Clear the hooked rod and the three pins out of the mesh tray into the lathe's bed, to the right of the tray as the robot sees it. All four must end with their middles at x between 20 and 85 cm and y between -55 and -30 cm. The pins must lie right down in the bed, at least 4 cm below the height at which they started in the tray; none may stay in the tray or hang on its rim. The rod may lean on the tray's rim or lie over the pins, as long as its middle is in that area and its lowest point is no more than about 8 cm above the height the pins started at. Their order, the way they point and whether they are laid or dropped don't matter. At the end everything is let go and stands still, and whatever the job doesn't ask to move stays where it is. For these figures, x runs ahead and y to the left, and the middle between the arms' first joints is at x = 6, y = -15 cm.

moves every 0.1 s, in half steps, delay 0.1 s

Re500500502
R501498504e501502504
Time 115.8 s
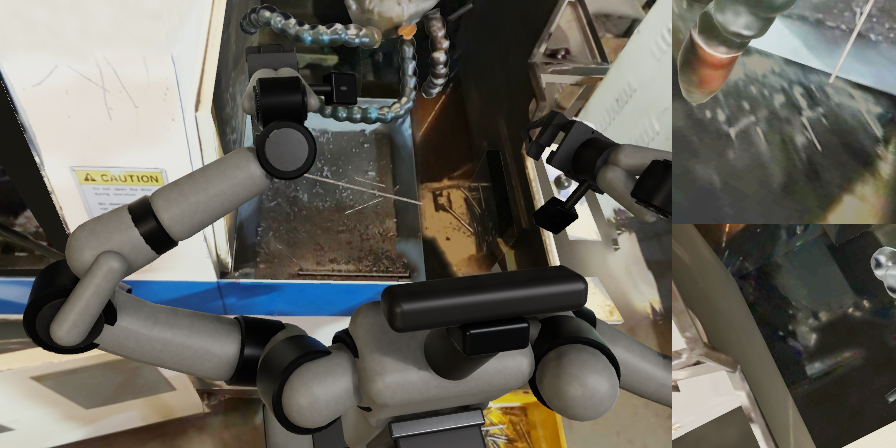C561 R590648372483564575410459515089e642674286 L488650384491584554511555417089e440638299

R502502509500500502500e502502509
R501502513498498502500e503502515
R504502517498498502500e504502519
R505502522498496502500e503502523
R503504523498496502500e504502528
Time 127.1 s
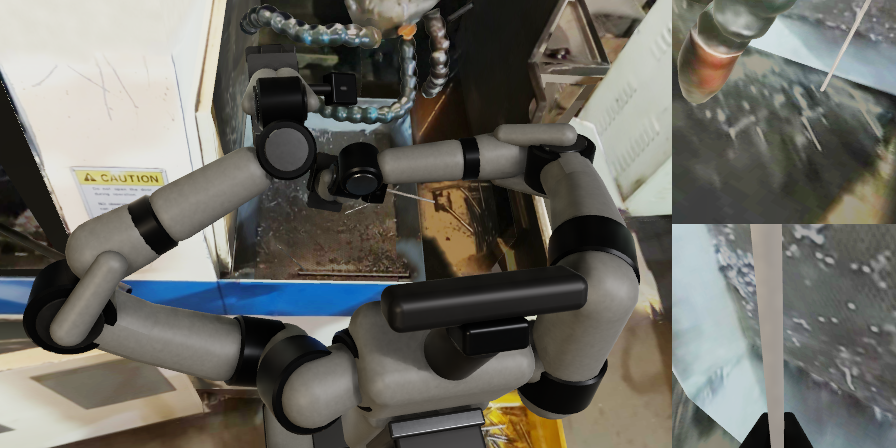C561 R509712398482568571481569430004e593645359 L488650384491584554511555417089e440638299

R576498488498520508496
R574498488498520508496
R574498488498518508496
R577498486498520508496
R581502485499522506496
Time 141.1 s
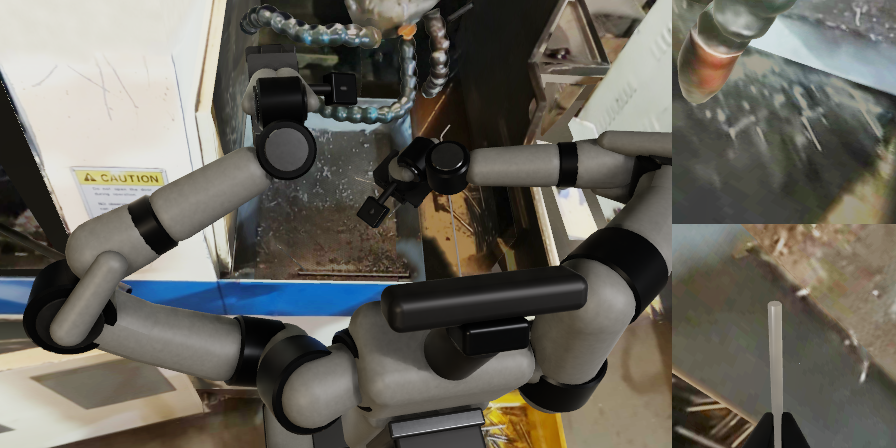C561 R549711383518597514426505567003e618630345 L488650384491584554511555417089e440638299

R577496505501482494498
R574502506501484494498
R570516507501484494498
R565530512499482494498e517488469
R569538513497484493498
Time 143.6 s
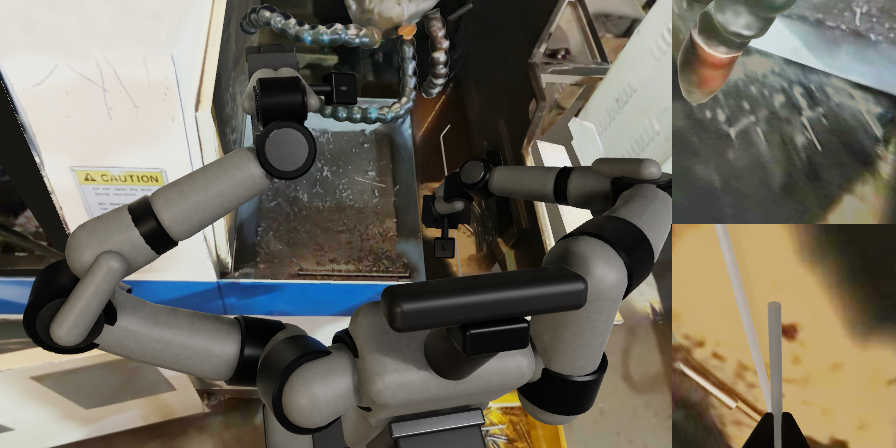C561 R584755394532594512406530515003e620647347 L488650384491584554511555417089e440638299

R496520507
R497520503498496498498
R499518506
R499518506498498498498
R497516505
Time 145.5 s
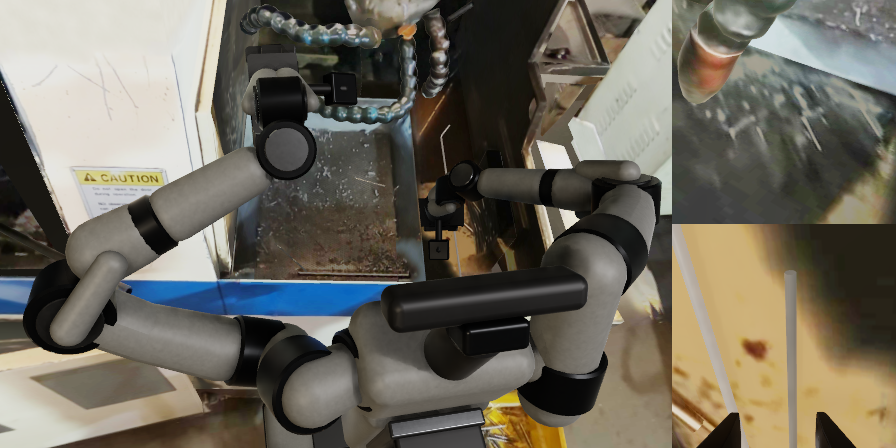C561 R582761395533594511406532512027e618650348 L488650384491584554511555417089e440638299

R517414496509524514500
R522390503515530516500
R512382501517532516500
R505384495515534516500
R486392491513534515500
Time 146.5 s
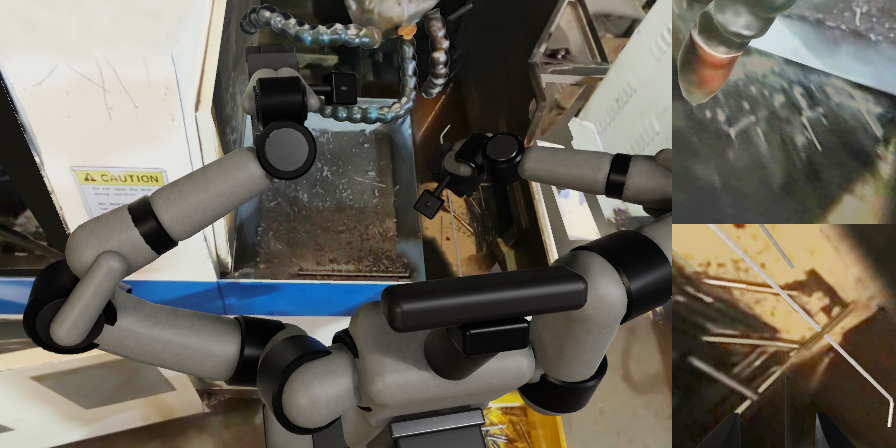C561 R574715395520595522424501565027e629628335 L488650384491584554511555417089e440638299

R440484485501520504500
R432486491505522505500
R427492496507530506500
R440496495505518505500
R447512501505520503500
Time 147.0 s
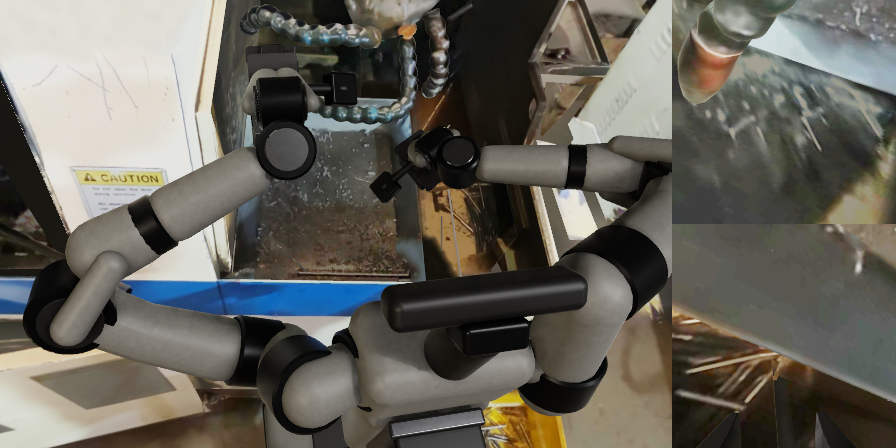C561 R559710395521595523442493581027e622632344 L488650384491584554511555417089e440638299

R451528508507534504500
R441548507505534503500
R446562502503530503500
R471546502502522502500
R476546507500522502500
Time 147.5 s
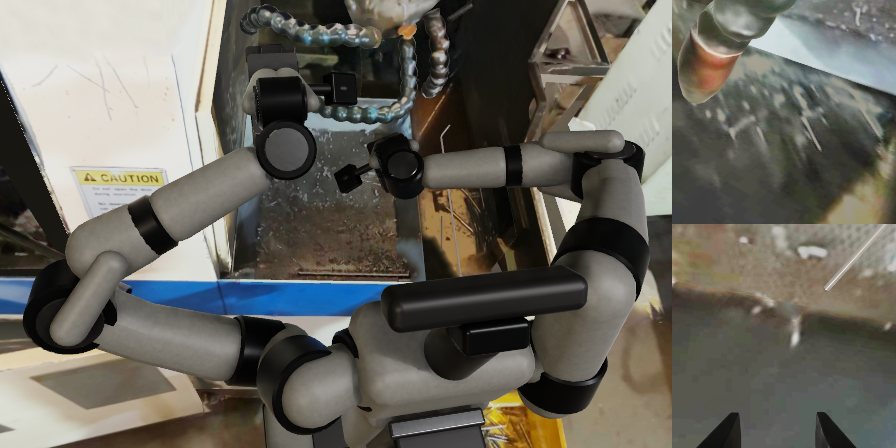C561 R546719398524594523466486593027e604642355 L488650384491584554511555417089e440638299

R480552518500530500500e436534521
R483542511498522500500e448522515
R477528509498520500500
R482526518496526499500
R486528517494524499500
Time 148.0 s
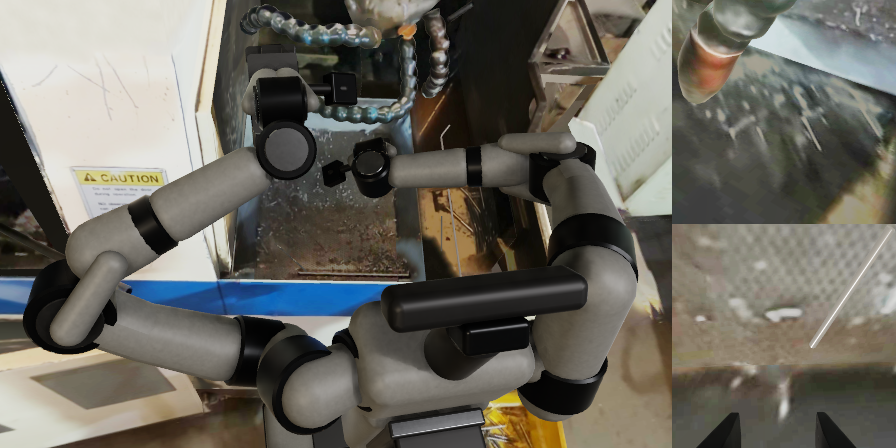C561 R543728403530594518488485598027e593649359 L488650384491584554511555417089e440638299

R484520509494520499500
R486514509494518499500
R488510508494516501500
R490508506494514501500
R493506503494510499500e471492502
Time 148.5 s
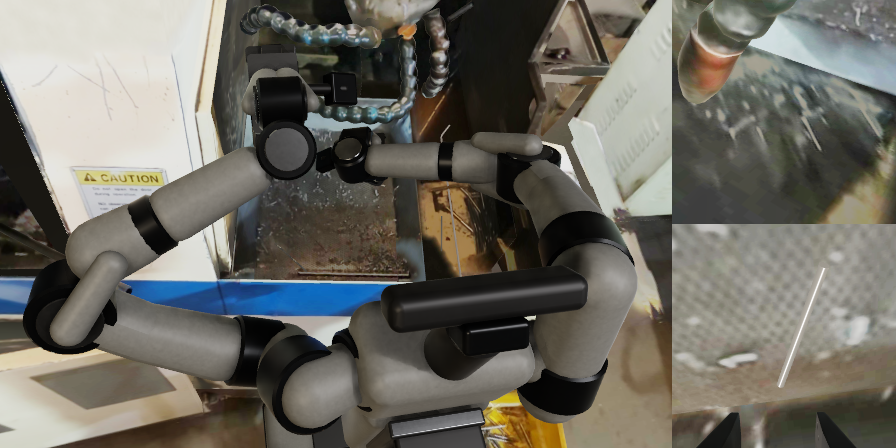C561 R540732408533594510504488599027e582653360 L488650384491584554511555417089e440638299

R493504503496510499500e471488502
R492500510498510500500
R491494514498512500500
R492496507498506500500
R492498498
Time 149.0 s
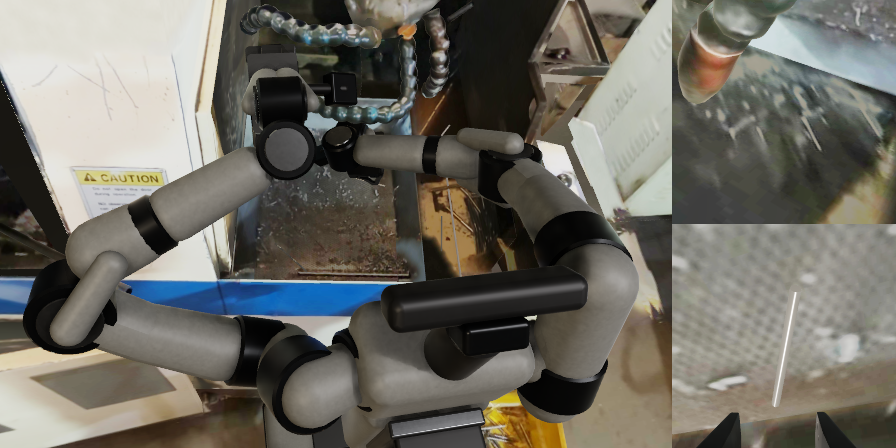C561 R540734410535594503514492599027e576653361 L488650384491584554511555417089e440638299

R497498497
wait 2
R498504498
R500510500
R502518502498496500500
R501522504
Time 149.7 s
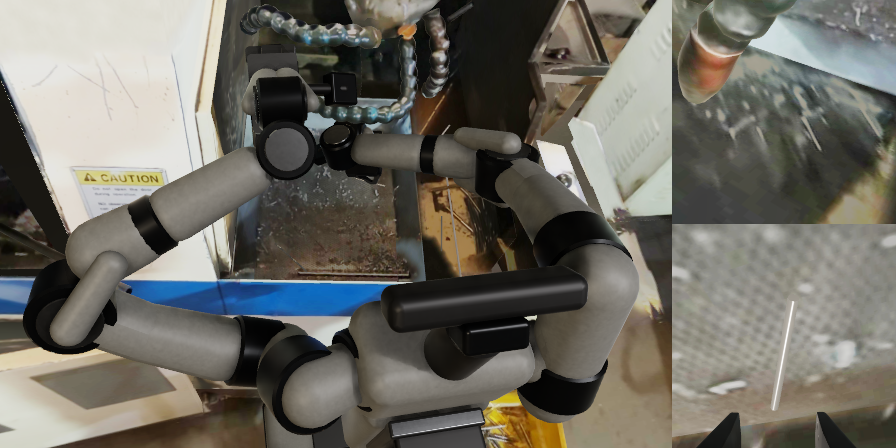C561 R539734410534594502514493599027e575653360 L488650384491584554511555417089e440638299

R500526502
R499522504
R501516506
R501512506
R501510504500498500495
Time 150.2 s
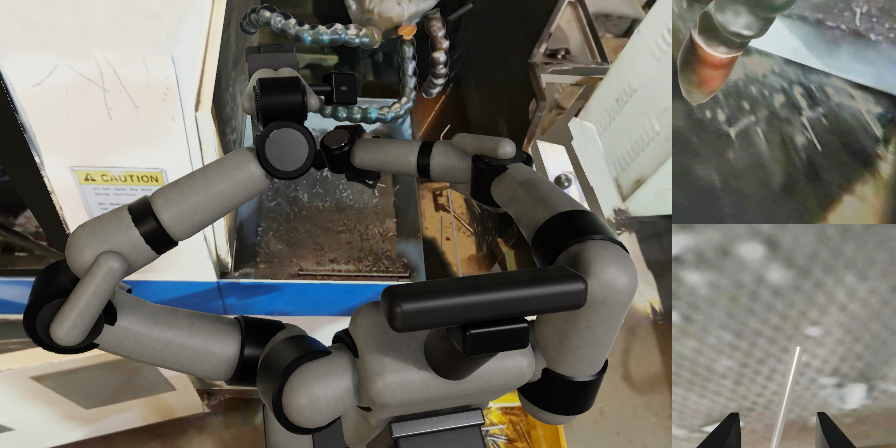C561 R539738410534594501513494599027e574656360 L488650384491584554511555417089e440638299

R500508502500498500495
R500504502502500500488
R502504502502500500490
R502504502502500500495e496494499
R502504502e496494499
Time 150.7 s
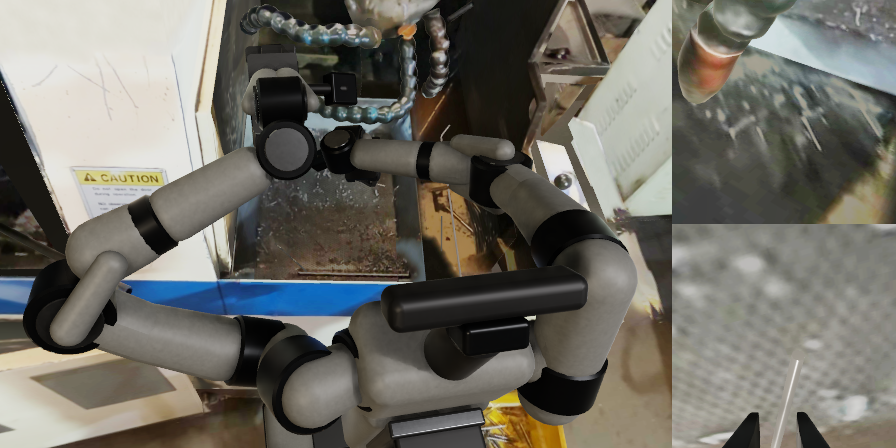C561 R539739410534594501513494599013e574656360 L488650384491584554511555417089e440638299

hold
hold
R500502498500500500487
R500502498500500500487
hold
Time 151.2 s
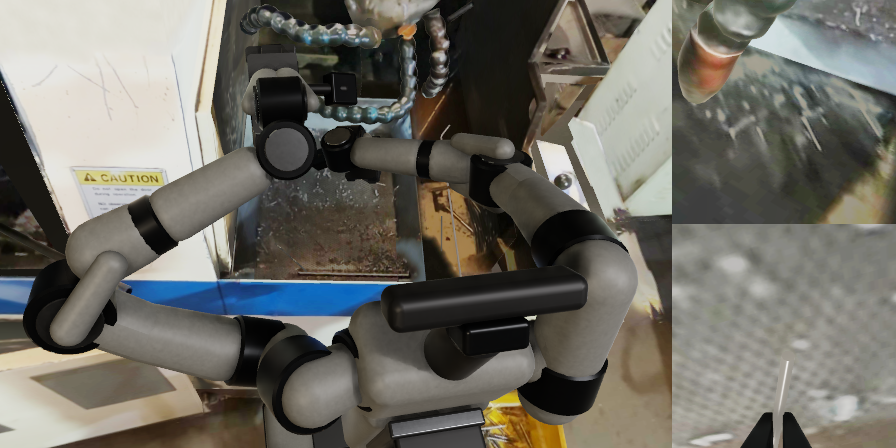C561 R539739411534594502513493599003e574656360 L488650384491584554511555417089e440638299

hold
hold
R498486498
R499474496
R496466479502490498497
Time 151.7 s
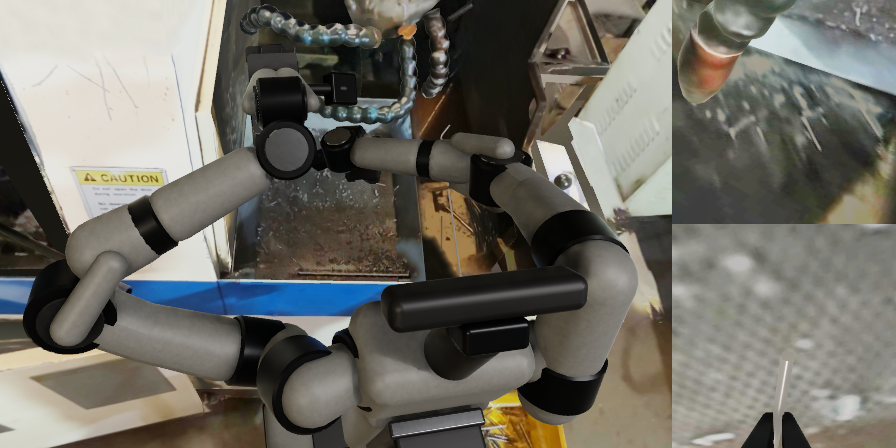C561 R538739410534594502512493599003e574655360 L488650384491584554511555417089e440638299

R497462467507482495497
R500460455510474494497
R504454454513470495497
R511444459513468495497
R516440467511468494497
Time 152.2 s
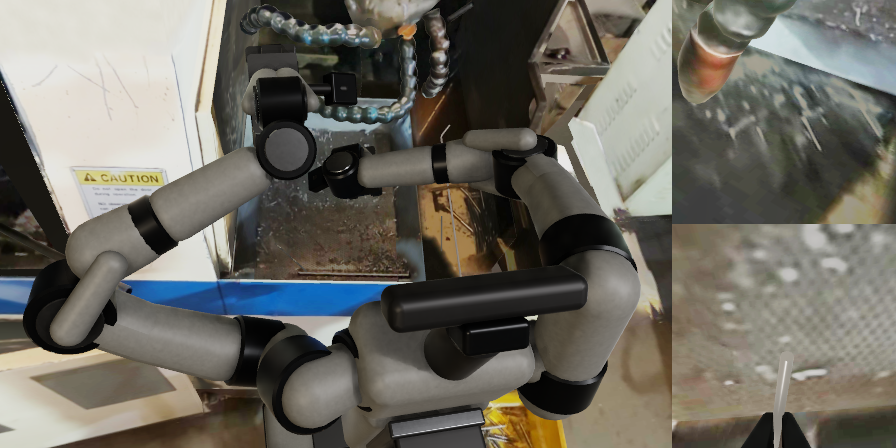C561 R537731398535592515489488599003e582647360 L488650384491584554511555417089e440638299

R525432479507468495497
R529428488504466499497
R538434504504470499497
R545444510502474498497
R538460513500482500497
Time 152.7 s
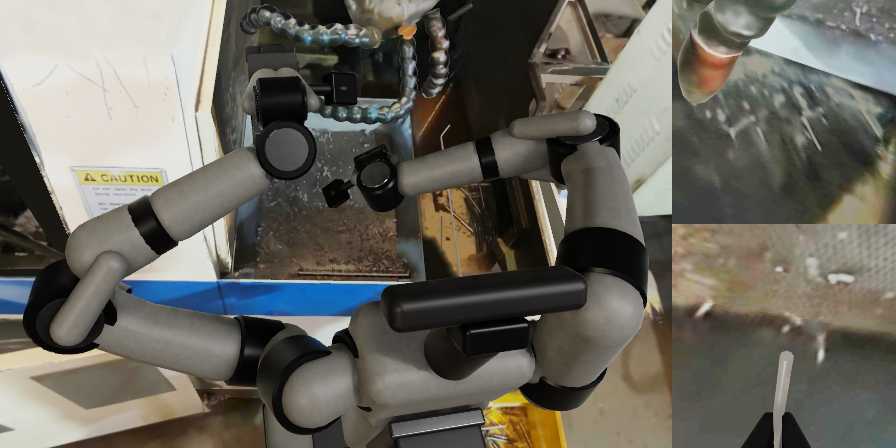C561 R544717393531591526461487591003e594633356 L488650384491584554511555417089e440638299

R528470514502488500497e534460475
R512482511504494501497e513474487
R502488502
R498494500
R498496500
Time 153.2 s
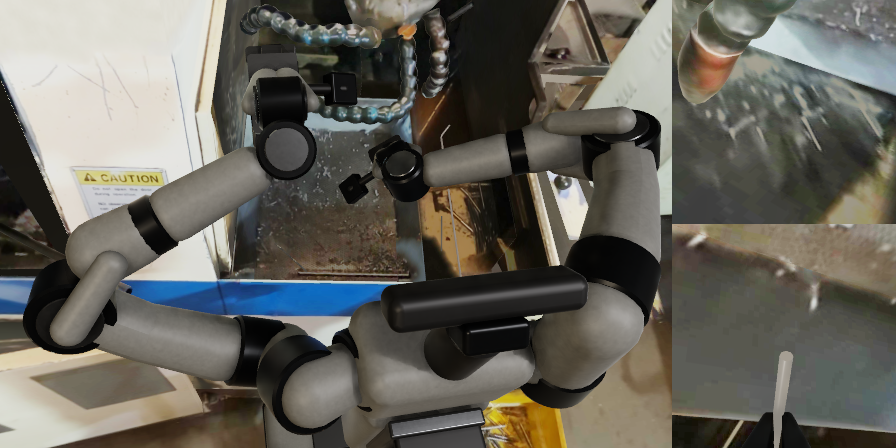C561 R549713395529591529455486588003e601626352 L488650384491584554511555417089e440638299

R496496499
R496496499
R498496500
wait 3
R516492503498492502498
R533484507496482501498
R562484518496478499498
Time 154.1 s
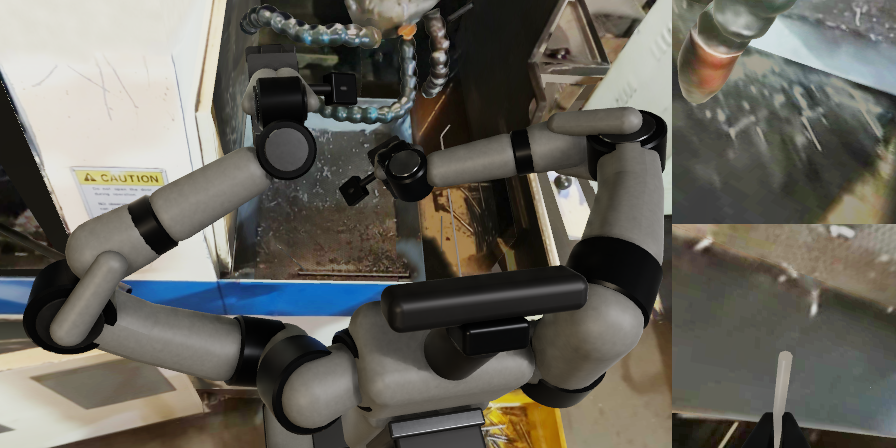C561 R549712394527592529450487585003e604625351 L488650384491584554511555417089e440638299

R577490521498474500498
R558494515498484500498
R558502515498484500498
R558514517496474499498
R569514519498482500498
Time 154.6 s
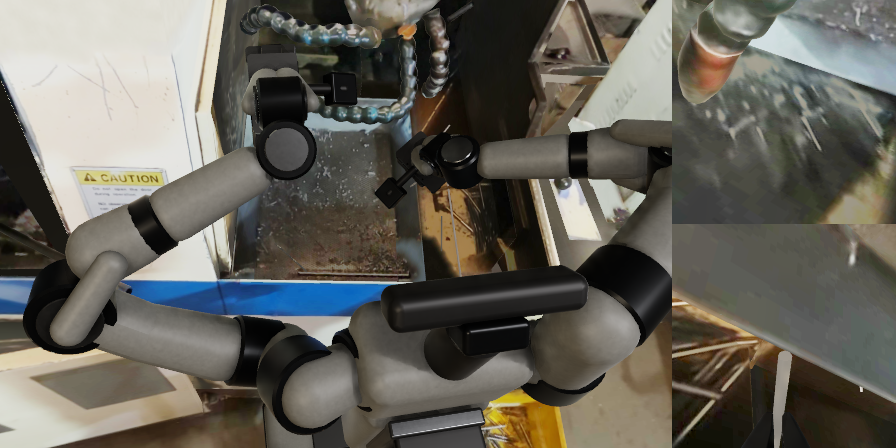C561 R562711396519593530432490573003e617619341 L488650384491584554511555417089e440638299

R573524522498484498498
R565534522497478497498
R564538518495480497498
R557548521495482497498
R549560519493478496498
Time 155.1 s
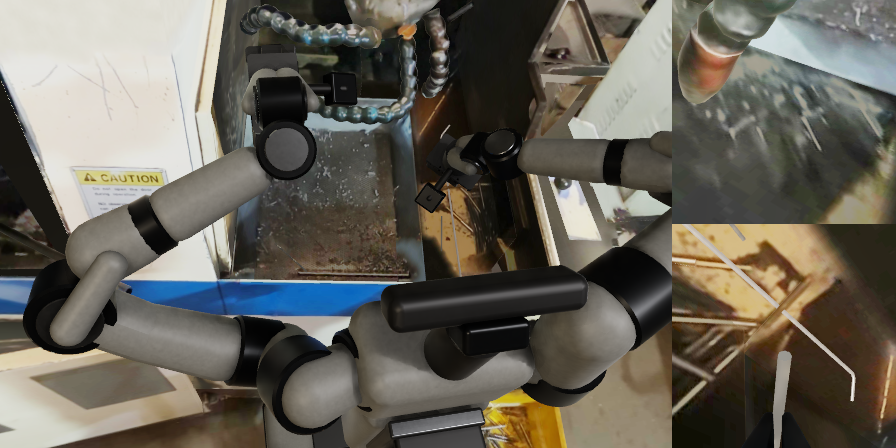C561 R576717402513594531419492558003e623619335 L488650384491584554511555417089e440638299

R547564519491478496498
R531568517493480494498
R517574518493482494498
R505578513493482494498e490556535
R497576514493484494498e488560534
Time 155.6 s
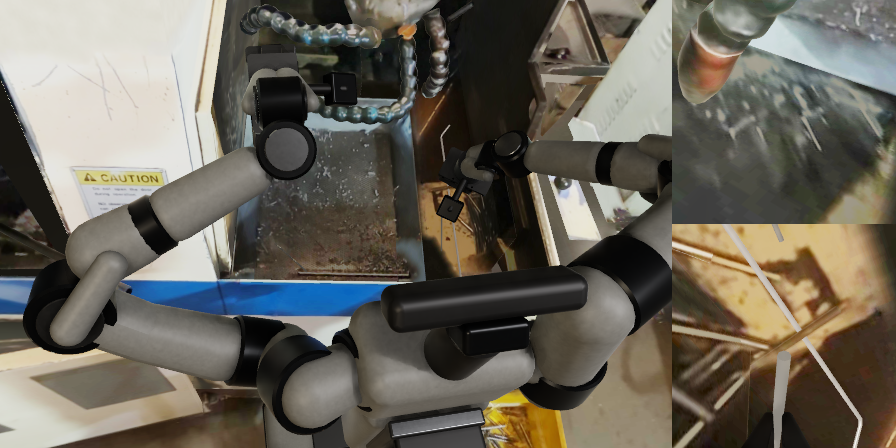C561 R584733406512596527410498543003e622627340 L488650384491584554511555417089e440638299

R494578509493486494498
R490580508495486495498
R484570509497488495498
R482558508497490495498
R484548507497492497498
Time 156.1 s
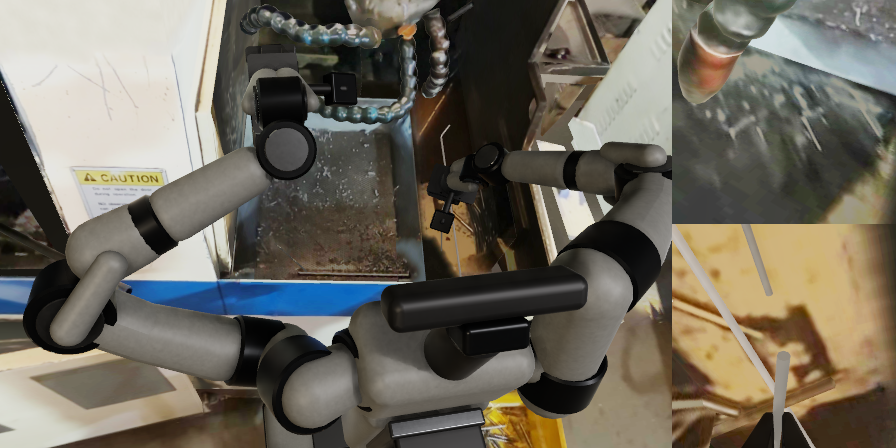C561 R582750409513596525406504533003e618640347 L488650384491584554511555417089e440638299

R489538506498494498498
R495528503
R497524503498496498498
R497520505
R497518505
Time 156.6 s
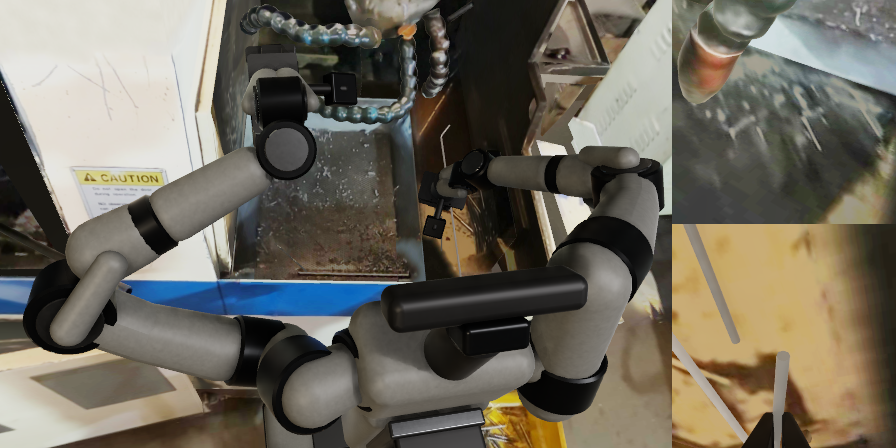C561 R580757410513596524404506528003e614646350 L488650384491584554511555417089e440638299

R497518503500498498498
R499518504
R499518504500498498498
R499514504
R501508504500498498526
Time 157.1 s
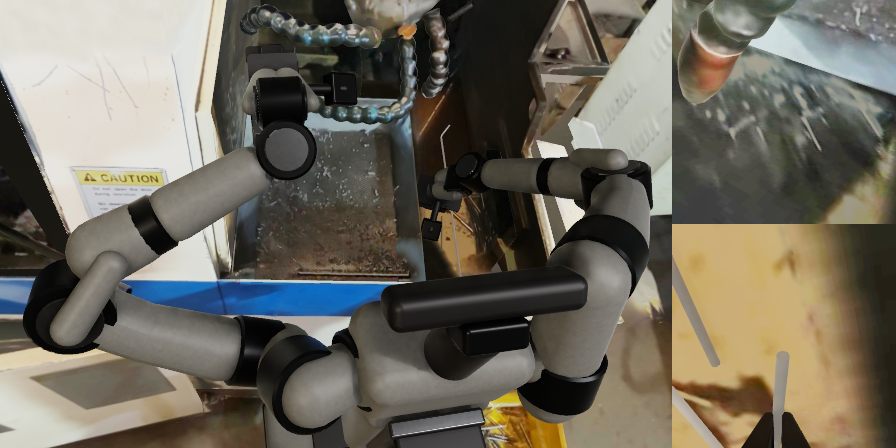C561 R578761410513596524404507527003e612648352 L488650384491584554511555417089e440638299

R503504503500498498526
R505502503500500498519
R505502503
R505502503
R504504501
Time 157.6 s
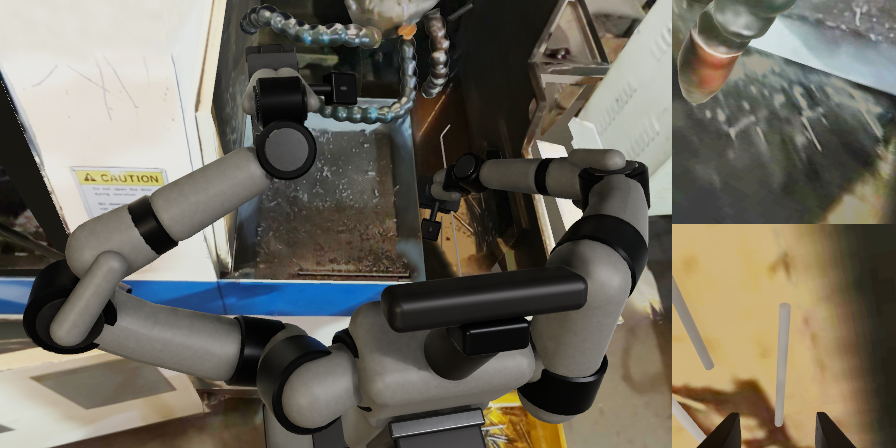C561 R578761411513596524404507527027e612649352 L488650384491584554511555417089e440638299

R502502500
hold
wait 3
R502474498499494504500
R505448497496488507500
R504412499498482510500
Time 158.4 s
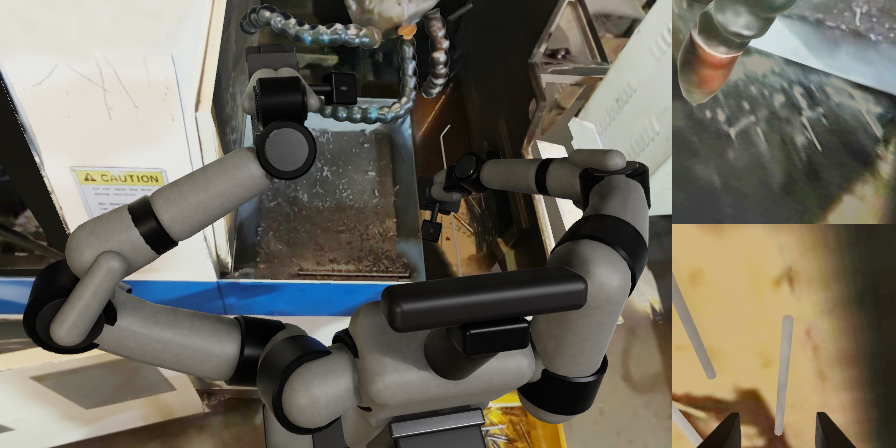C561 R578760409511597522403506523027e612647351 L488650384491584554511555417089e440638299

R508390502497480512500
R495380495497476514500
R492382490497476514500
R477384485497476514500
R469386481497476514500e524450466
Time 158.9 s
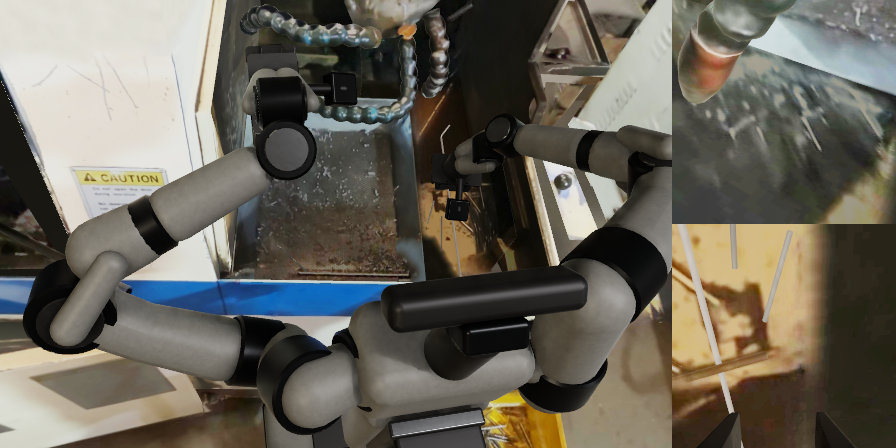C561 R577734407497598519400497502027e618631345 L488650384491584554511555417089e440638299

R448394474499474514500e519458469
R441404469501472513500
R437438461500474508500
R434462465501478506500
R434474465501480506500
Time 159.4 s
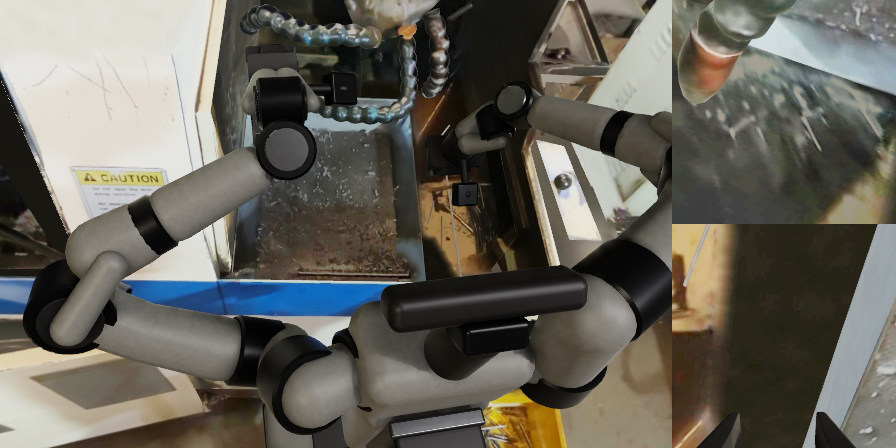C561 R565713401484597516403488481027e621621339 L488650384491584554511555417089e440638299

R454482476501488504500
R452492475503488503500
R443502469503486503500
R429504462503482503500e493514513
R455506472502488500500e498512510
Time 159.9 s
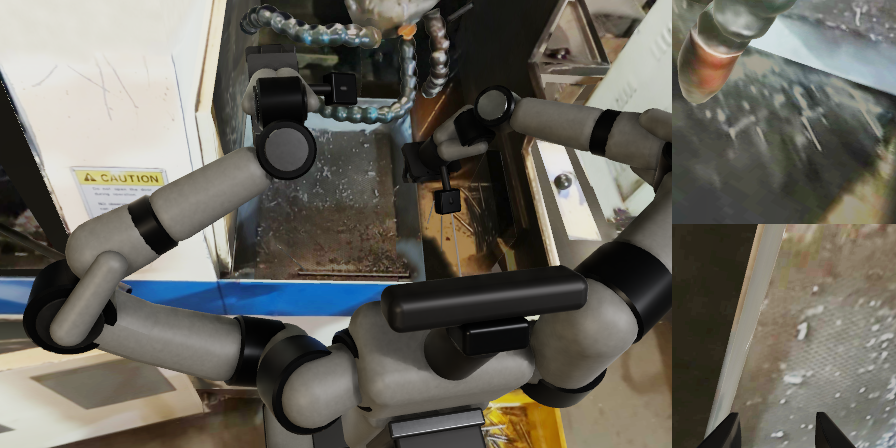C561 R551711394479597516406485468027e619620340 L488650384491584554511555417089e440638299

R459514474504490501500
R452524467504486499500
R441530452502482498500
R454518465502488500500
R462522469502490500500
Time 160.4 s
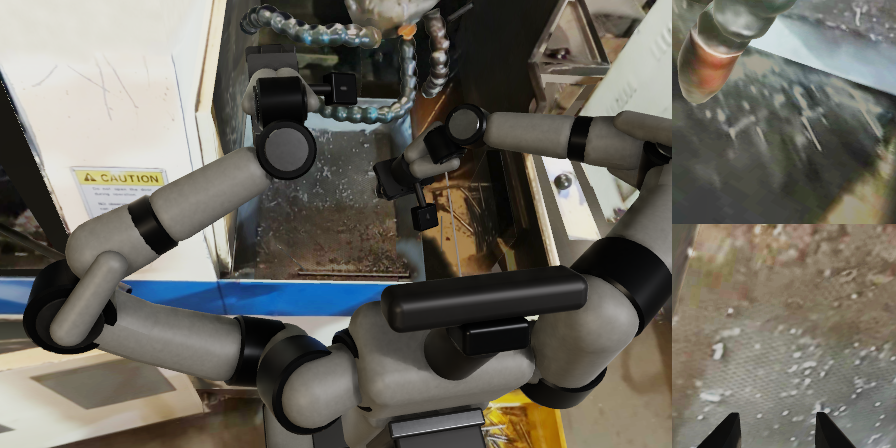C561 R538714387477596517411486456027e616623344 L488650384491584554511555417089e440638299

R458530466505486497500
R445538451505482497500
R456524460502488500500
R462522469501488496500e481528520
R455528470502486492500
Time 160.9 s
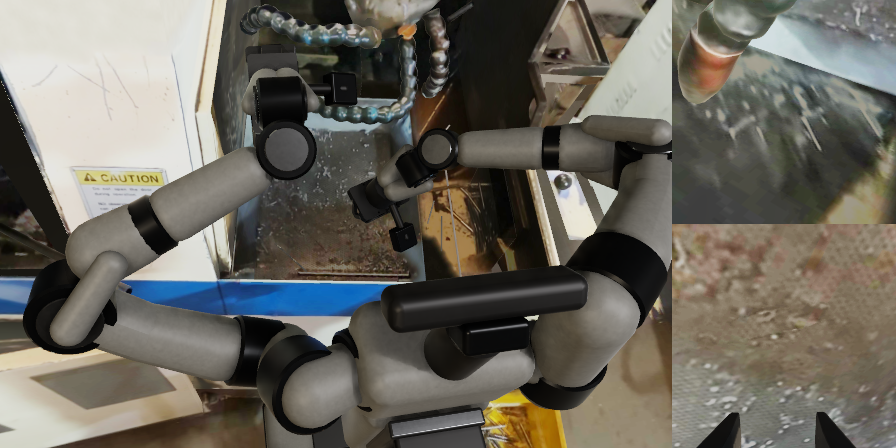C561 R529720380477596518416490447027e611628349 L488650384491584554511555417089e440638299

R440534458501482494500
R459522471501488496500
R464520478499490494500
R454526478498486489500
R436528465496482489500
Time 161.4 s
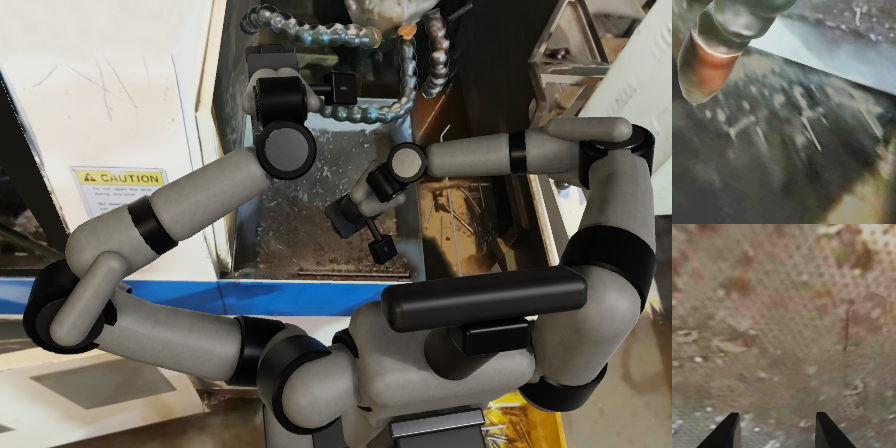C561 R518726374480596518422495437027e602634354 L488650384491584554511555417089e440638299

R452516467495488495500
R458510476495490493500
R463512484494490490500
R453512481495488493500e448528511
R458508476495490495500e457526509
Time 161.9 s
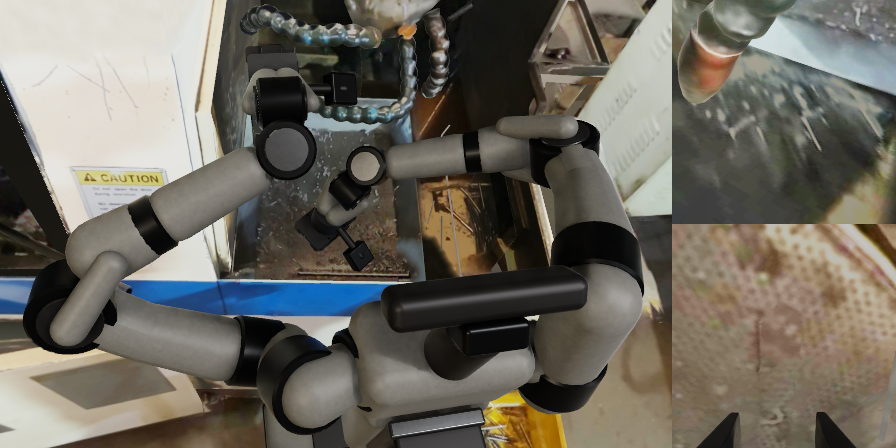C561 R506730369486598513430499429027e589639359 L488650384491584554511555417089e440638299

R475508484495494495500
R480506487497496495500
R481504492497496495500
R482502490497496495500
R485502493497496497500
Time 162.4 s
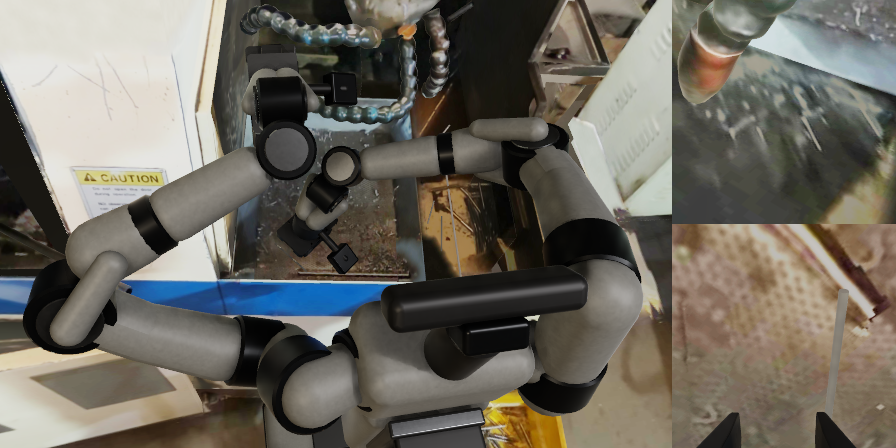C561 R500732366489599510434500425027e581643360 L488650384491584554511555417089e440638299

R486502491
R485502493497498497500
R488502491
R491500494
R499500496
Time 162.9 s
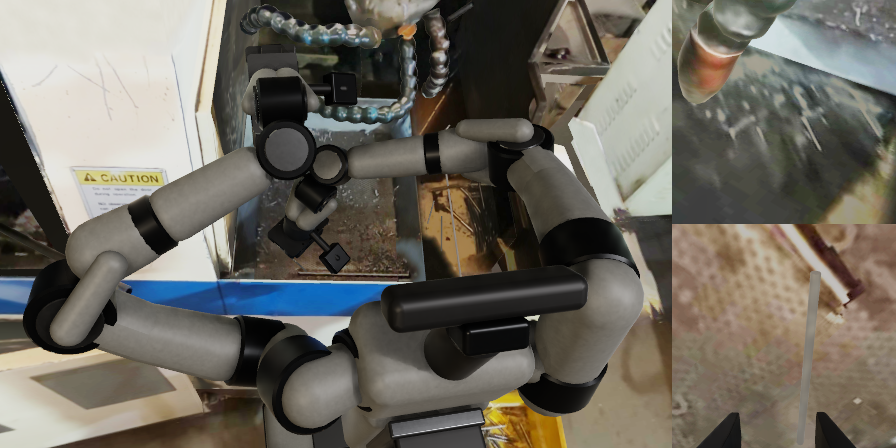C561 R496733365491599508436500423027e577643360 L488650384491584554511555417089e440638299

hold
hold
R498508498
R494514499498500498500
R489524495
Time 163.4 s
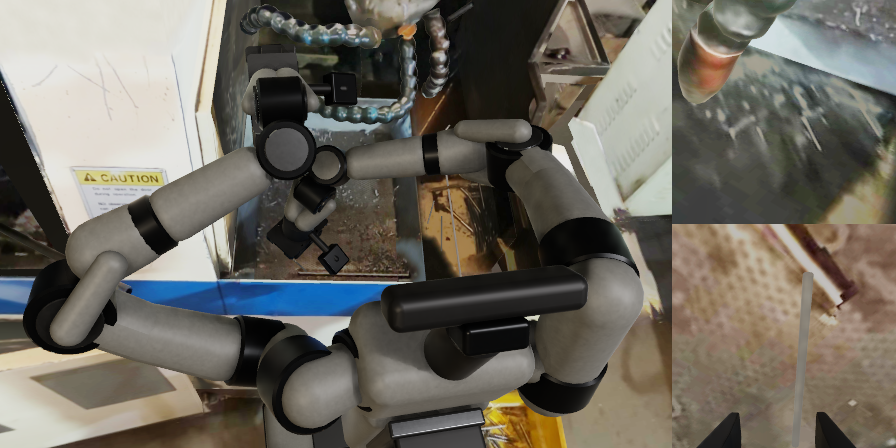C561 R496733365491599507435500424027e576644360 L488650384491584554511555417089e440638299

R485528493
R489526494
R497524493
R501518496
R501514496
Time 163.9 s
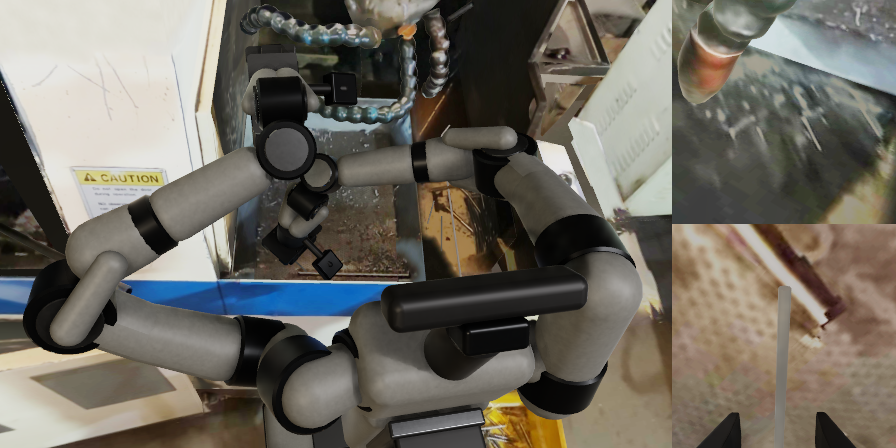C561 R494739364493600507436500423027e573648360 L488650384491584554511555417089e440638299

R498510498500500500494
R499508496500500500494
R498506498500500500487
R502506500500500500491
R503506503500500500495
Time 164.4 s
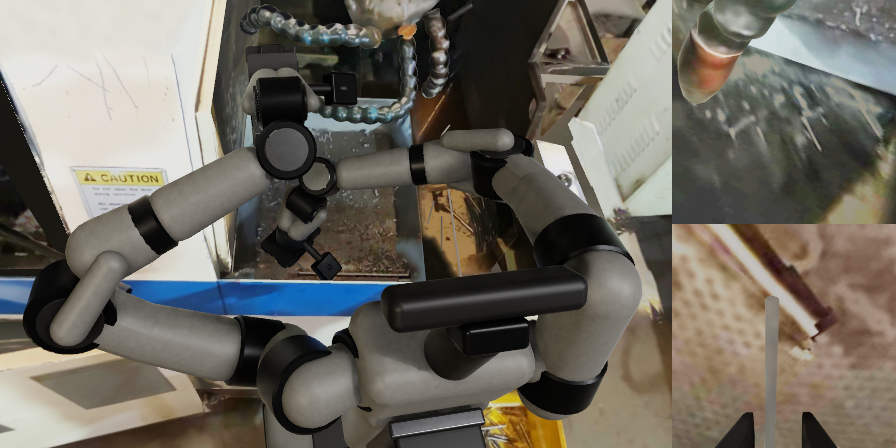C561 R493740363492600506436500423015e572649360 L488650384491584554511555417089e440638299

R503506503
R502504502
R502504502
R503506503500500498488
R503506503500500498488
R506506501
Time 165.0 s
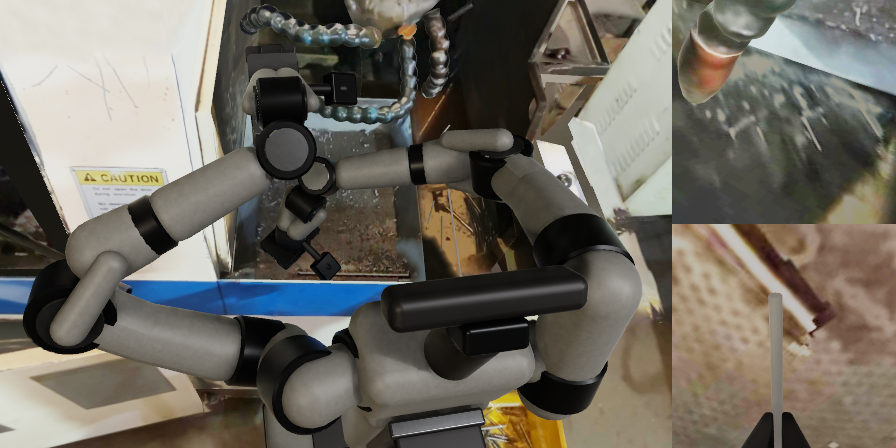C561 R493740364492600506436500423003e572649360 L488650384491584554511555417089e440638299

R506506501
R504506501
R503492503
R505478507
R528468512503504505498
R553464520508508508498
R541478517507508506498
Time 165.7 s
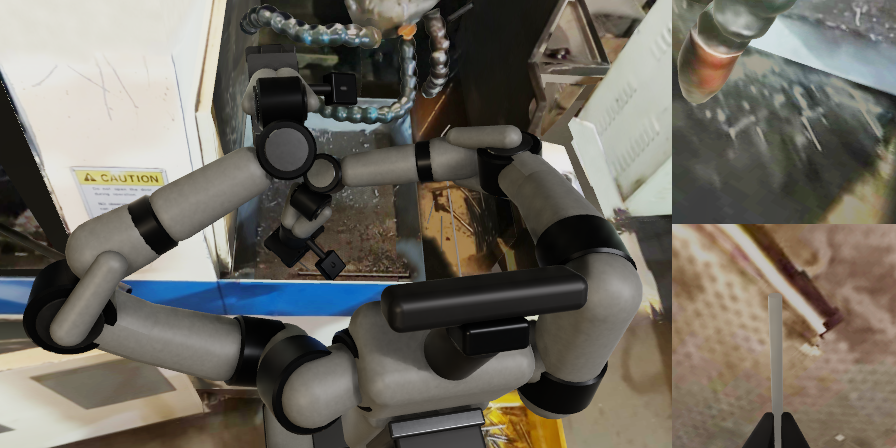C561 R497736364491599507435499424003e576647360 L488650384491584554511555417089e440638299

R545480518505508505498e558486496
R550472513507508508498
R564468516507510508498
R568466527509512506498
R566464519507510508498
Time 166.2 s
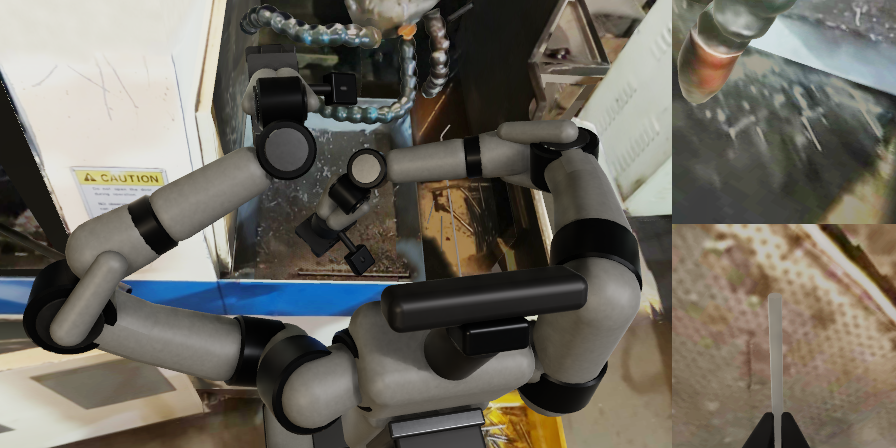C561 R510730368487598513429500430003e593641358 L488650384491584554511555417089e440638299

R564464514505510507498
R564464514503510505498
R562460514503510503498
R557462512503510503498e557474465
R536474506502506502498e540486478
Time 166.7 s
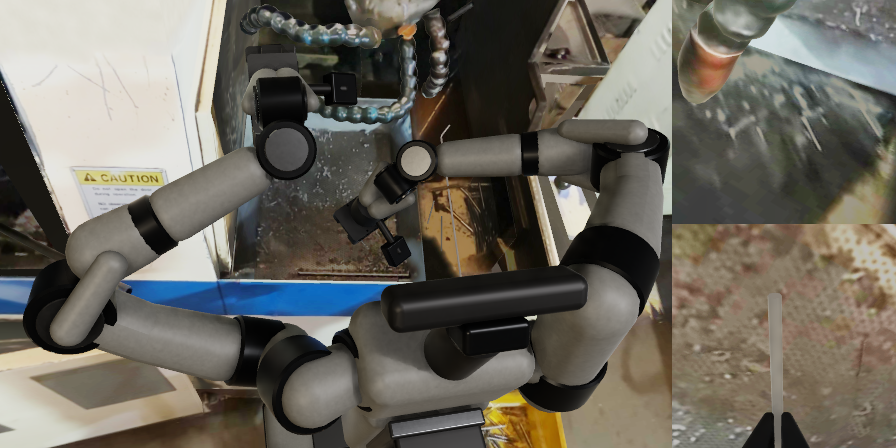C561 R526722372484597518423499437003e608632352 L488650384491584554511555417089e440638299

R527480506502504502498
R527482500500502502498
R527480498500502502498
R524480503500504500498
R516482500
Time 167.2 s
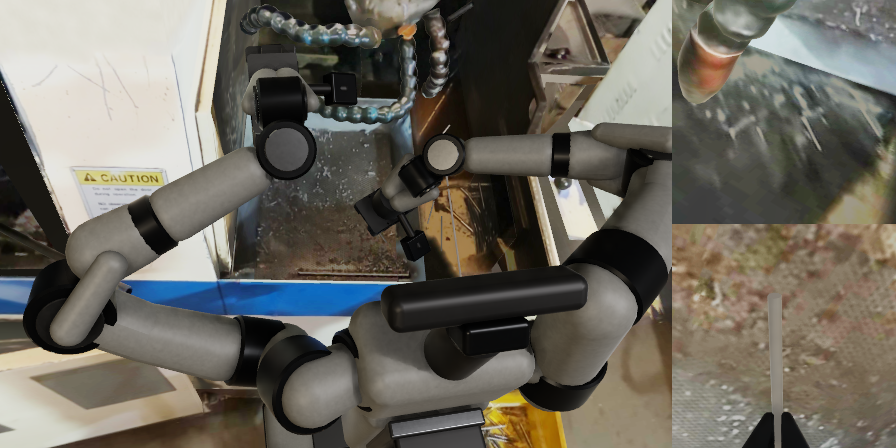C561 R534718374484597519419499441003e616629347 L488650384491584554511555417089e440638299

R507488495
R506490493
R505488495500500502498
R509488498
R509488498
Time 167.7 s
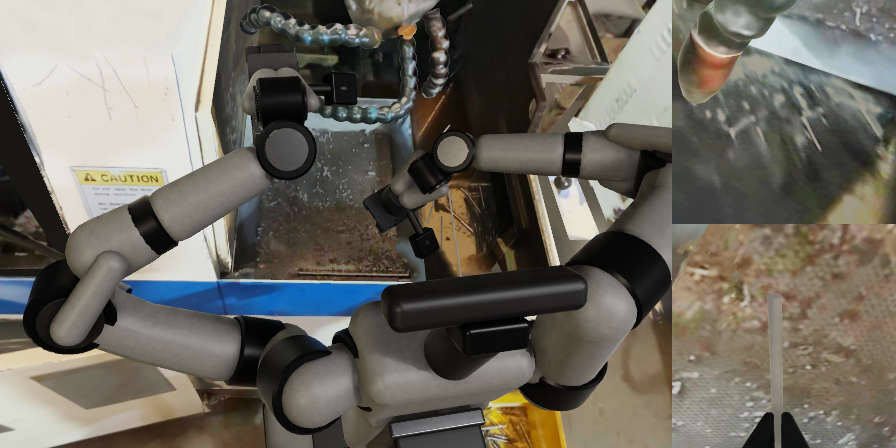C561 R538716375485597520418499442003e618627344 L488650384491584554511555417089e440638299

R507488495498500502498
R501490494
R497492493
R495494493
R495494493
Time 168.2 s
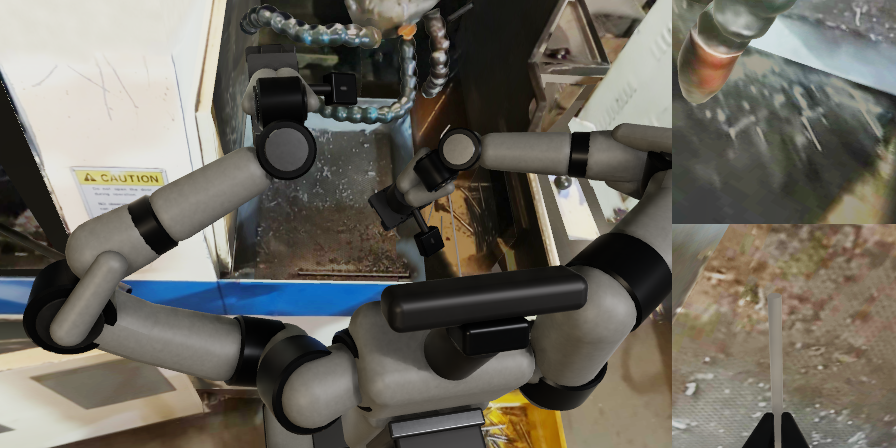C561 R540715375485597519418499443003e619626343 L488650384491584554511555417089e440638299

R495494493
R493494492
R495496495
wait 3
R524490503500504500498
R549480509498506500498
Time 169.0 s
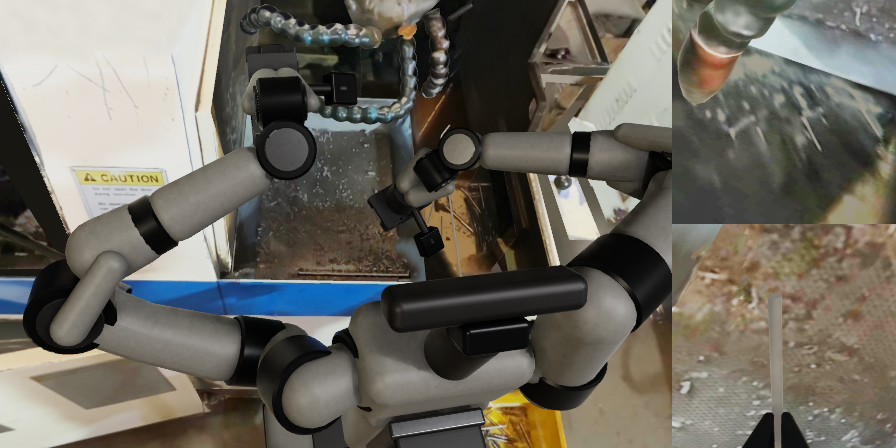C561 R540714374484597518418498443003e620625342 L488650384491584554511555417089e440638299

R570480517498510500498
R575486521498512498498
R575488521498510498498
R573504522501508496498
R574520525501510496498
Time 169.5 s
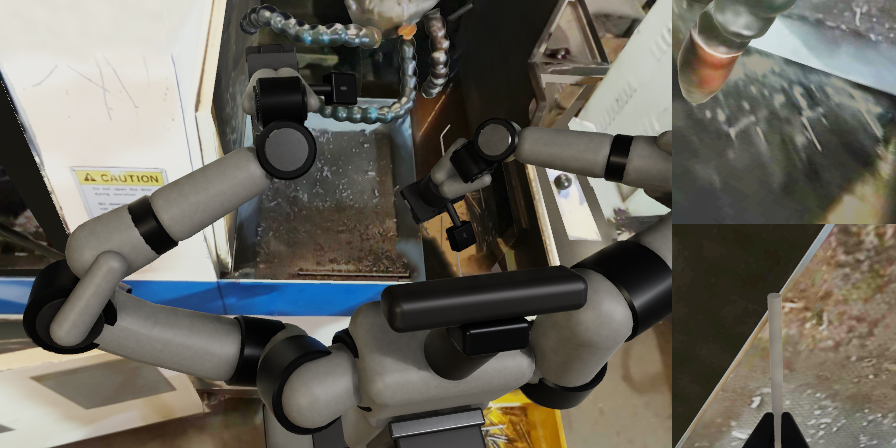C561 R555711376486598516415496448003e626621334 L488650384491584554511555417089e440638299

R577528523497510493498
R554524514497508495498
R545538510497506495498e513522499
R545552510497506493498
R554566508495506493498
